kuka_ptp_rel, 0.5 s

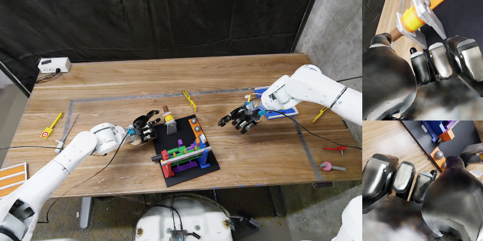R joints 8 -68 -71 -109 82 -62 -8, 500 -167 123, -17 83 -54, -35 46 81, 31, tips -19 -145 239, -18 -186 240, 3 -143 142, 23 -147 143, 40 -148 124. L joints 31 51 48 -99 -116 29 36, 592 79 81, 50 -87 0, -2 -1 -100, 43, tips -47 141 233, -46 194 233, -19 151 138, 1 153 133, 18 163 120. Camera 34 36 875, 55 -5 -83, -10 -100 0

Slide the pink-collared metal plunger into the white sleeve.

R: PTP_REL {A1 1.71, A2 -9.75, A3 -2.33, A4 -9.10, A5 -15.45, A6 1.98, A7 11.26}
R: GRIP(31.0)
L: GRIP(44.7)
